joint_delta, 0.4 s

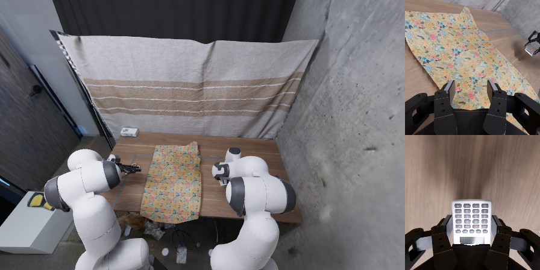R joints -10 14 9 -135 -5 148 40, 506 -257 96, -2 -1 -100, -99 -14 2, 54. L joints 15 22 19 -124 -70 105 64, 523 369 158, 36 -78 -51, -60 -62 51, 46. Camera -93 -70 1160, 70 0 -72, 4 -100 3

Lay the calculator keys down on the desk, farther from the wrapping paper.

R503457518511522452499460 L473458479454501488393501
